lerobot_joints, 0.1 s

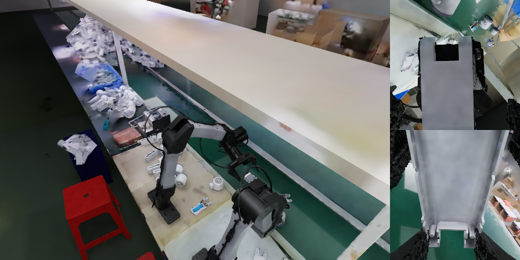R joints -1 110 30 75 -66 -42, 358 -38 132, 43 90 -5, 72 -31 62, 40. L joints -9 102 75 -47 62 -62, 336 -16 179, -2 -89 -46, 69 -34 64, 89. Camera -238 -383 931, 47 63 -61, 80 -60 0
{"right_j1.pos": -1.4, "right_j2.pos": 109.5, "right_j3.pos": 29.8, "right_j4.pos": 75.4, "right_j5.pos": -65.7, "right_j6.pos": -42.4, "right_grip.pos": 43, "left_j1.pos": -8.9, "left_j2.pos": 102.3, "left_j3.pos": 75.4, "left_j4.pos": -47.2, "left_j5.pos": 61.7, "left_j6.pos": -62.0, "left_grip.pos": 95}

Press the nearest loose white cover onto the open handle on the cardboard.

{"right_j1.pos": -1.4, "right_j2.pos": 109.5, "right_j3.pos": 29.8, "right_j4.pos": 75.4, "right_j5.pos": -65.7, "right_j6.pos": -42.4, "right_grip.pos": 0, "left_j1.pos": -8.8, "left_j2.pos": 104.6, "left_j3.pos": 76.4, "left_j4.pos": -48.8, "left_j5.pos": 62.1, "left_j6.pos": -60.9, "left_grip.pos": 93}
